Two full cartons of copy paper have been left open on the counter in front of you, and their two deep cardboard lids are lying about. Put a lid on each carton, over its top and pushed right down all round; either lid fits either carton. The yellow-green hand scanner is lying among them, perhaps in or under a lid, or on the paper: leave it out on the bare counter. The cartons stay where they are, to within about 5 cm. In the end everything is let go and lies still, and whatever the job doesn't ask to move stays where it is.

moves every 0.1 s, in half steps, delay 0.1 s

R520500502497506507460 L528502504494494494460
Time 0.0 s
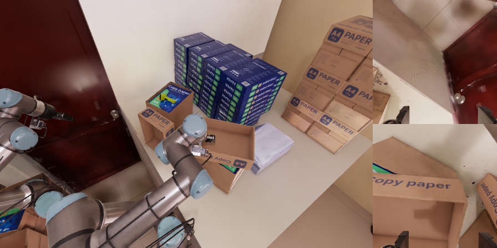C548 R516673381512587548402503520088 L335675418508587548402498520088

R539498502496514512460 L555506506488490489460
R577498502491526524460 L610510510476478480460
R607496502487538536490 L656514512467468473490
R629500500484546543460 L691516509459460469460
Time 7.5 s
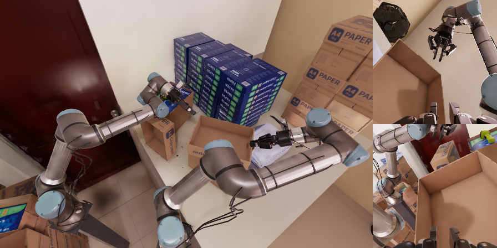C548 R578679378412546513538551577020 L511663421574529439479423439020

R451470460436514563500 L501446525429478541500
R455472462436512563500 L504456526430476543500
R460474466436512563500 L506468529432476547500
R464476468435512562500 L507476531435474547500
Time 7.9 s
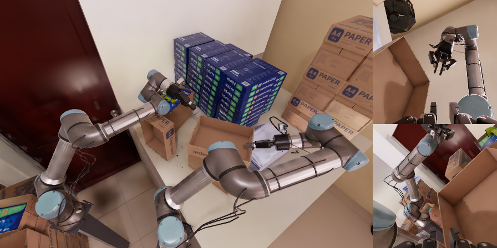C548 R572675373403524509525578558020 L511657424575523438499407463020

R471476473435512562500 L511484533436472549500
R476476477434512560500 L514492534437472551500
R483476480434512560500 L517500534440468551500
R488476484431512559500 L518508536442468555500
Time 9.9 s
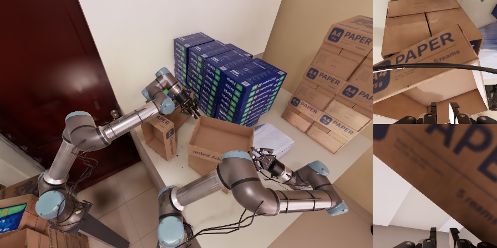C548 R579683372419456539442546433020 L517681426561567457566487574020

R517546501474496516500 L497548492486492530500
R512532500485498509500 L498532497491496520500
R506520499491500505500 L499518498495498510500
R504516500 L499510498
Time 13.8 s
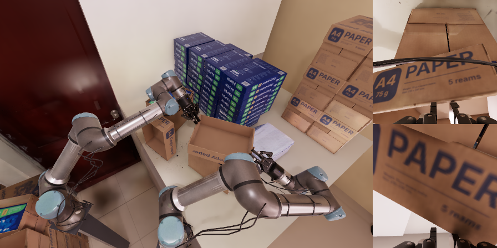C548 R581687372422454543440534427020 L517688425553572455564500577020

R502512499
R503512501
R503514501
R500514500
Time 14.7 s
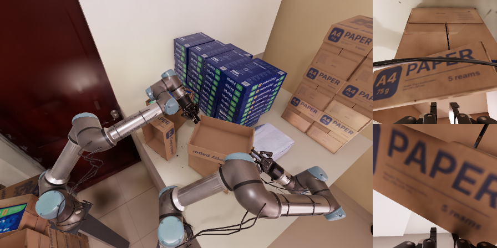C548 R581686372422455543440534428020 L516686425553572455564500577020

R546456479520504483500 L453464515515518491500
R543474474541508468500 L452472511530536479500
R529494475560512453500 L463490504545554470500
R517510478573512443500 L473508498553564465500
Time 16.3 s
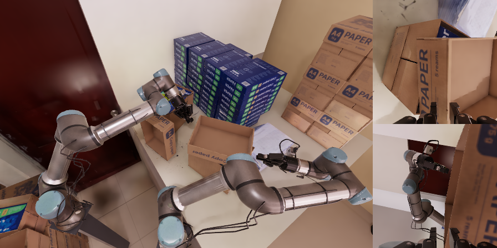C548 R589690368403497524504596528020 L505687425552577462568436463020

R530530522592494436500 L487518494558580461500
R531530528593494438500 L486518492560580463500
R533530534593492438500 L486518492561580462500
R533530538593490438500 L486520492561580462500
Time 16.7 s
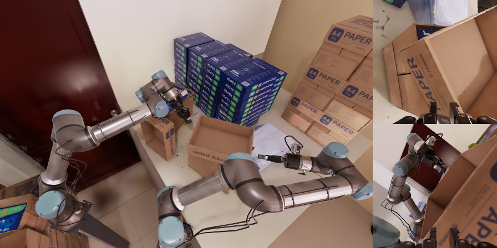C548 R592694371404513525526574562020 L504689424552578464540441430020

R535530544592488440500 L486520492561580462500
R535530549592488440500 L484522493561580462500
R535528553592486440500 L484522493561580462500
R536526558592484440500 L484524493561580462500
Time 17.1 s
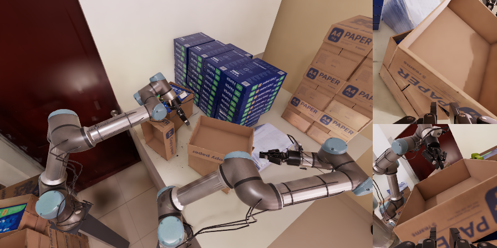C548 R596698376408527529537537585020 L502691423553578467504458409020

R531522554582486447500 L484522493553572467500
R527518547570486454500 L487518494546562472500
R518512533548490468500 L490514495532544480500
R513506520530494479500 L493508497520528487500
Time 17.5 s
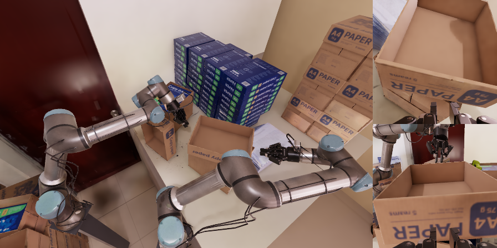C548 R600701382413535534536499593020 L500693423554578468473480406020

R507504512516496488500 L494506499510514494500
R503500505509498495500 L497504499505506497500
hold
hold
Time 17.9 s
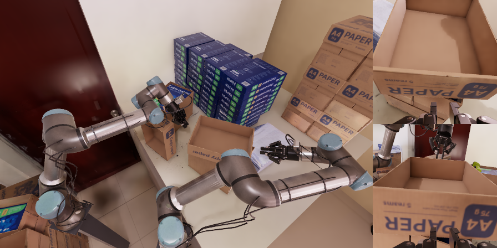C548 R601701384414537535534491594020 L500694422554578468467485407020

hold
hold
hold
hold
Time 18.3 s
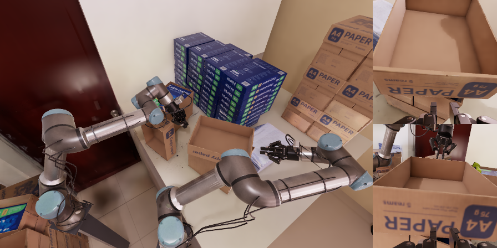C548 R601701384414537535534491594020 L499694422555578468467486407020

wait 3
R494510501 L505512497
R486518504 L510526494
R471530511 L522550486
R457540517499500498500 L533572477499502498500
R445540522 L543574474
R441536522 L548570471
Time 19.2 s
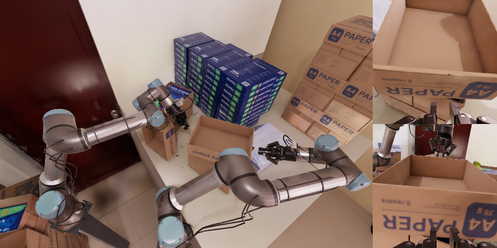C548 R597705385414537535534491594020 L502699421555577469467486407020

R445528522 L546552472
R451520519 L544538475
R460512515 L535526481
R468506513 L530518484
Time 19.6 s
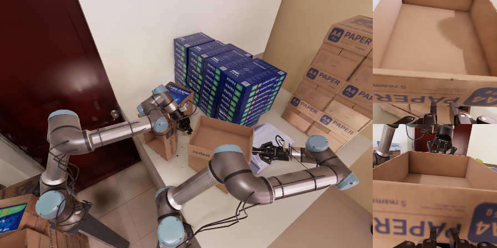C548 R591708387414538535534491594020 L507705418555577468466486407020

R477504509 L521510489
R485502507 L515506493
R491502505 L509504495
R495500503 L507504496
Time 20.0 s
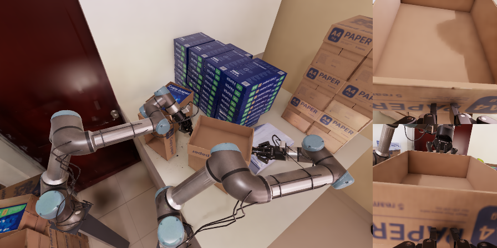C548 R589708388414538535534491594020 L509706417555577468466486407020

R495500503 L506504494
R495500503 L506502494
R495500503 L506502494
R495500503 L506502494
R495500503 L506502494
R495500503 L506502494
R495500503 L506504494
R495500503 L506504494
R495500503 L506504494
R495486503 L506488494
R493470504498500501500 L506472494496502498500
R490450504494502501500 L505448497491502496500
R487432501489502505500 L502426499484502493500
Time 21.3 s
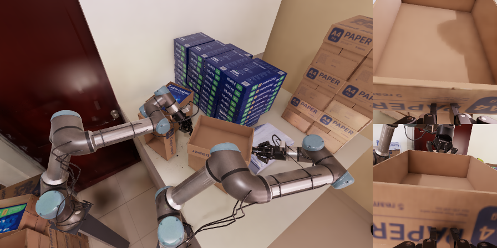C548 R589706388415538535534491593020 L509704418555577468467485407020

R481422500482504509500 L499410503476502491500
R476416499475506513500 L495400508468502489500
R470420497470506516500 L493400511460500489500
R467426497467506518500 L492402514455498488500
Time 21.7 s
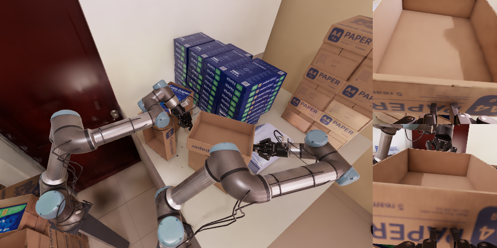C548 R587697387414538534537500593020 L508693419558571460466477409020

R466434498465506519500 L492408514453496489500
R465440496463506520500 L493414516451494490500
R465444496463506520500 L495418515451492493500
R464448494462506521500 L495422515449490494500
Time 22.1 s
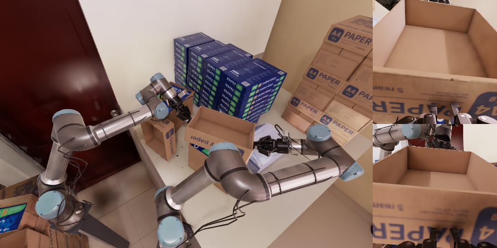C548 R584690386412536531539517591020 L507682421561560449466461414020

R464452494461504524500 L495426515448488497500
R464454494459504525500 L497430514448488499500
R463458493459502528500 L497432514447486502500
R463462493458502531500 L498434513449484506500
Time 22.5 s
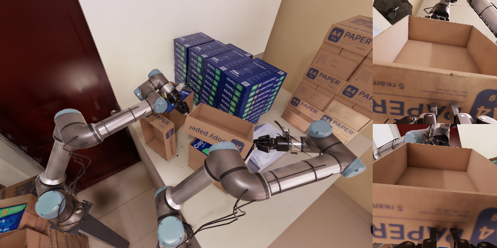C548 R580684385409532527538535586020 L506673423565547441470444423020

R463464490456502535500 L500436512447482509500
R462464488455502537500 L502438511446480512500
R465468489458502538500 L505444509450482514500
R468470489459502537500 L508452505454482517500
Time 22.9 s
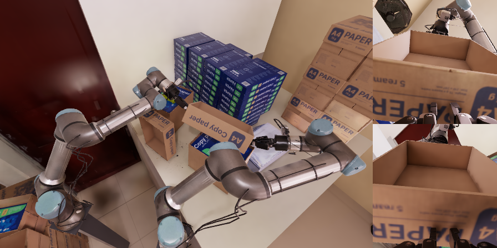C548 R577680383406524523533555577020 L505664425569537437479428434020

R473476491465502531500 L509462504460486515500
R479480492472502527500 L508472502467488516500
R483486496479500520500 L509484499477494512500
R488490500487500513500 L508494497485496507500
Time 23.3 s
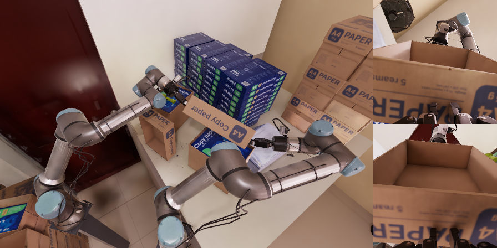C548 R574678382404516521526568568020 L505659426571531437487417445020

R492494503494500509500 L507500496491500505500
R493496504 L506504494
R493498504 L506504494
R496498505 L507506493
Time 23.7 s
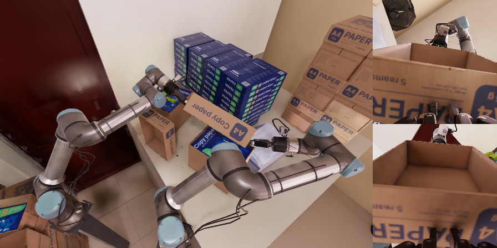C548 R574677381403514521524571566020 L505658426571530436489415448020

R496498505 L507508493
R496498505 L507508493
R496498505 L507508493
R496498505 L507508493
R496498505 L507508493
R496498505 L507508493
R496498505 L507508493
R492496503494500506500 L509502495494498501500
R490492499489500512500 L510498496487496506500
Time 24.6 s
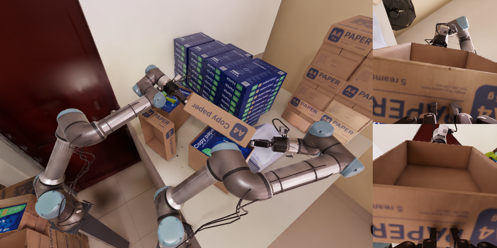C548 R574677381403513521524571566020 L505658427571530436490415448020

R487488494478502521500 L511490498478492514500
R482484490470502528500 L513484499468488520500
R479482485458502538500 L518480503457484529500
R476478480447502547500 L522476505447478535500
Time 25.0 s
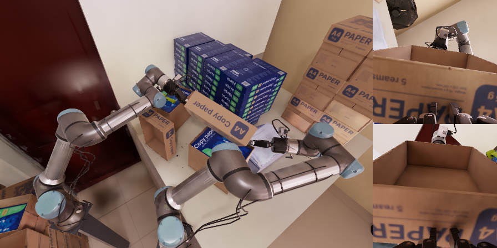C548 R573676380402507521518579559020 L506656427572528436497410456020

R476476477438502552500 L526478508439476542500
R477474474434500557500 L529482508437472546500
R478474476431498557500 L530488510434470550500
R481472477430498558500 L529494513437468553500
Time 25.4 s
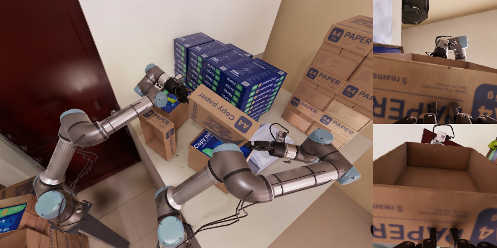C548 R570674376403491521500593537020 L508652429574525438517403480020

R485474479430496558500 L531502512438468555500
R489476479430494558500 L531508512440466558500
R494480483430492558500 L531516509443466559500
R498484485430492558500 L531524509445464563500
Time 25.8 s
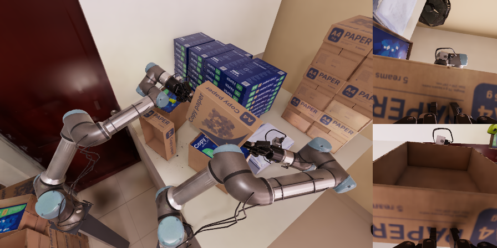C548 R569671373406475524477597508020 L511652431577527442539409509020

R503490486431490557500 L531534504448462565500
R507496489431488557500 L529542501451462566500
R514504492432486554500 L527552495452462567500
R518512496434484553500 L523558488455462568500
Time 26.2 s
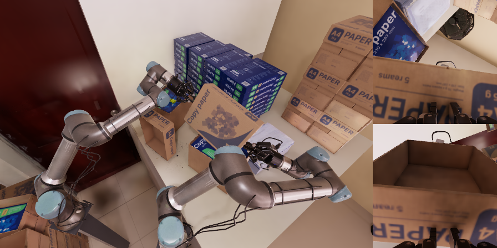C548 R570670371412462530455587480020 L514656433577536448558427535021

R525522499434482550500 L520566478458462566500
R532530502436480549500 L516574473459462567500
R537540503437478546500 L515584467461464566500
R541548505439478545500 L512592462463464565500
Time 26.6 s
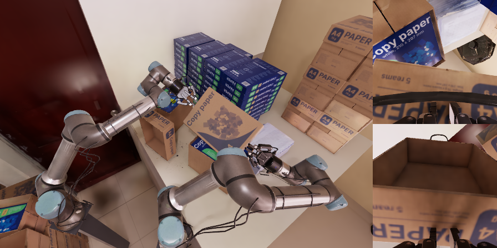C548 R573673370419453535442568455020 L515664432574549453567452556021

R543558509437478543500 L510600459463466565500
R544566510438478541500 L509608457465468564500
R540570511443480537500 L507606458467474560500
R532572511447482533500 L508602460470478554500
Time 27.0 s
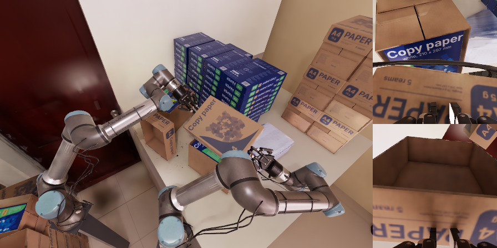C548 R578679371424449540437543435020 L515675429566561455567481572021

R524566509457486526500 L509588469475486544500
R516558507469492522500 L510574478482492535500
R509542506479496515500 L510550482488496522500
R503528505487498510500 L509532485492500514500
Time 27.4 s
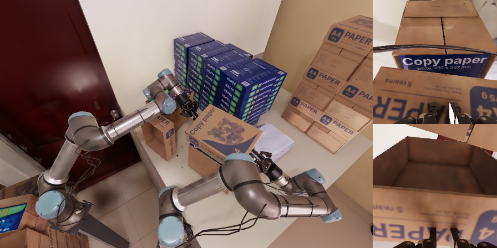C548 R581686371427448544438524426020 L516685426557567453564499577021

R500516504493500504500 L509518488495502508500
R500510504 L509510488
R500506504 L507506489
R500504504 L507504489
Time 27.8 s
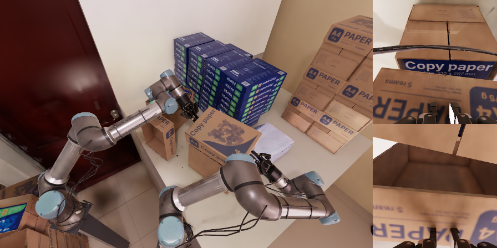C548 R581688371428448546437521425020 L516687426555568452564503577021

R499504506 L507504489
R498504504 L507504489
R498504504 L507504489
R498504504 L507504489
R498504504 L507504489
R498502504 L507504489
R499502506 L507504489
R499502506 L507502489
R499502506 L508502490
R498504504497500499500 L509514492498502497500
R495508503495502496500 L509526495494504494500
R493510504493504493500 L509538499493506493500
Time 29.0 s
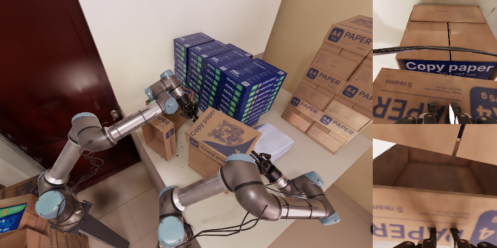C548 R581688371428448546437521425020 L516688426555568452564503577021

R489510505492504491500 L508544502492506491500
R491522505495504491500 L508552502493506493500
R494536506496504493500 L507558500494504494500
R500534504 L511548495495504496500
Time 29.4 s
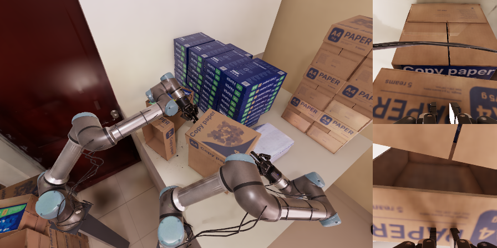C548 R581690372427452548437521425020 L516693427556565449565503576021

R507528503 L516536492
R509528504501500502500 L517524489500502500500
R509528504 L517516489
R510534505503498508500 L517514489503502505500
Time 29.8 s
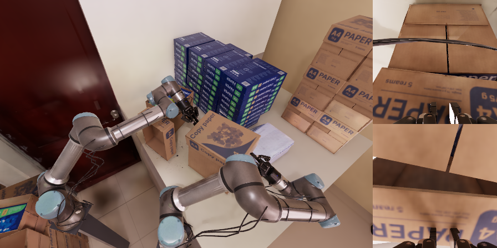C548 R581693372427452549436521426020 L517697428556564448565503576021

R510540505504498510500 L515512491505500509500
R509538511502498511500 L517514497501500509500
R512532516499500510500 L517516501496502509500
R509528515495500510500 L517520504494502509500
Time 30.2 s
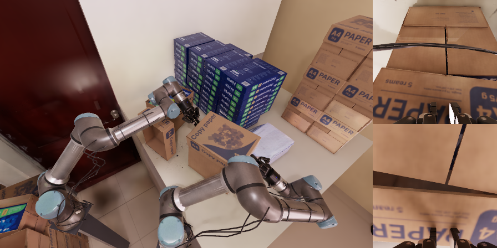C548 R583697372428449548436519425020 L518698428555567450565504576021

R508526516492500510500 L515522502490502511500
R505526516489500509500 L513524502489502509500
R504526514487500510500 L510524501487502510500
R502538511489500509500 L508538497489502509500
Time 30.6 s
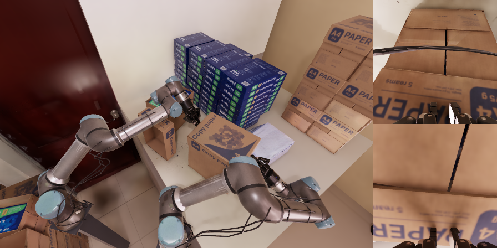C548 R584700373430448550436514425020 L519700429552567447565510576021

R500550507489500509500 L506548494488502507500
R499562506493500507500 L505562492491502505500
R498570504495500503500 L505570492495502503500
R498576504 L505576492
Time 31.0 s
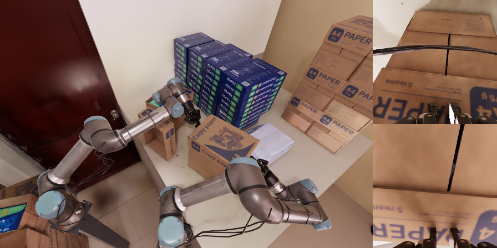C548 R584706374432448552435509424020 L519706429549567445565515575021

R498578504 L505580492
R498576504 L505576492
R499574503 L503570493
R499566503 L503558493
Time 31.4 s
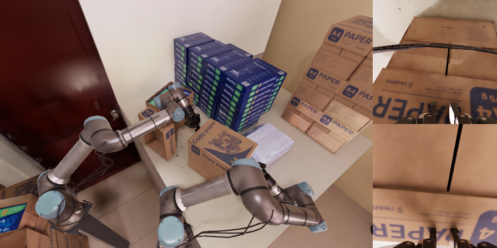C548 R584714374432448552435509424020 L519715430549567444565515575021

R498558504 L503550493
R498542504 L503534493
R498528504 L503522493
R498518504 L505512492
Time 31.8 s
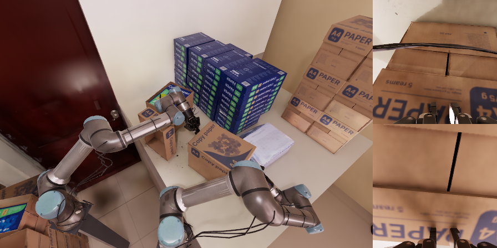C548 R584720374432448552435509424020 L519721430549567444565515575021

R498512504 L505508492
R498510504 L505506492
R498508504 L505504492
R498506504 L505504492
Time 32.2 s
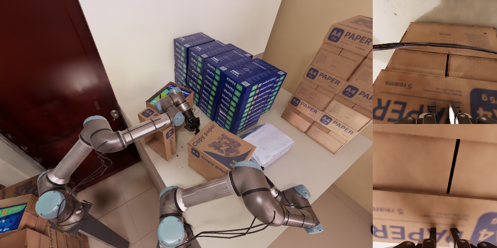C548 R584721374432448552435509424020 L519721430549567444565515575021

R498506504 L505504492
R498506504 L505504492
R498506504 L503504493
R498506504 L503504493
R498504504 L503504493
R498504504 L505502492
R498504504 L505502492
R498504504 L505502492
R498504504 L505502492
R507502496 L494502501
R516500488 L484500512
R532492476 L465488531
R545482463 L446476550
R530444465512494481500 L445460579510496501540
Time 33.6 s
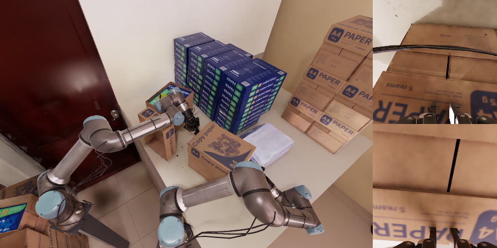C548 R587720372432448552435509424020 L517721431548567444565516574021

R509406473523488462500 L451446596520494502540
R474378488537480442500 L464444605529490505540
R444358501548474426500 L476446609536488506540
R416358517557470420500 L476454606540486508532
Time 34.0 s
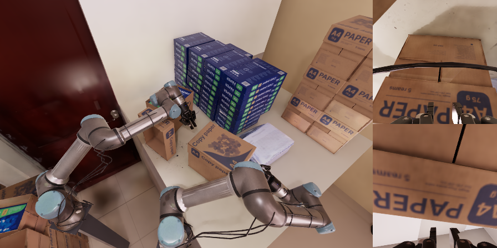C548 R587709369422456543442527423020 L511714443549572451563510577042

R397366524562466417500 L473456601541486510518
R378384535568462420500 L459456594542486511500
R365400544570460424500 L446454588541488512500
R350422562573454429500 L430452581540488515500
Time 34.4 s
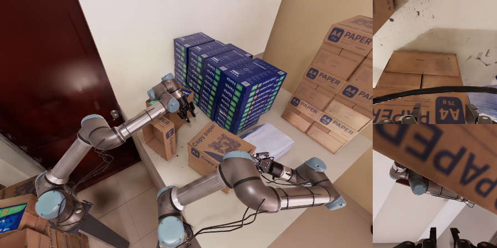C548 R575694372405477522468562428020 L508710454548581467558499581060

R337440579575452430500 L417446575540490515500
R327456600573448436500 L411452569538492516500
R318468617572444437500 L411456565537492517500
R314476629567444442500 L416456562536492516500
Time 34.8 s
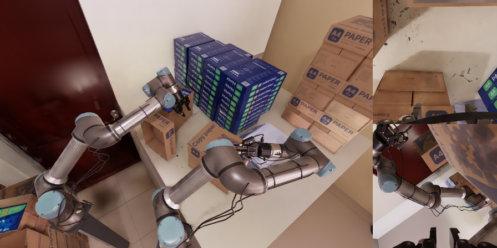C548 R555687382400502499502585448020 L498704463544588483555489583060

R311480636563442447500 L424458559533492515500
R309490640563442449500 L429458560533492512500
R307496641563442454500 L432458561533492512500
R308518638565440457500 L432456565534492514500
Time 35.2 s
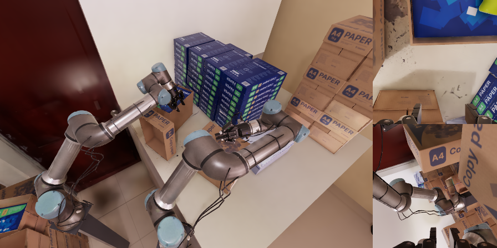C548 R533685399406527480532592476020 L489699470539592497553481583060

R308536635567440461500 L430452569537492515500
R319574626568438465500 L426448574538490516500
R329606620568436470500 L422446579541490517500
R353644600565438476500 L417444579541490517500
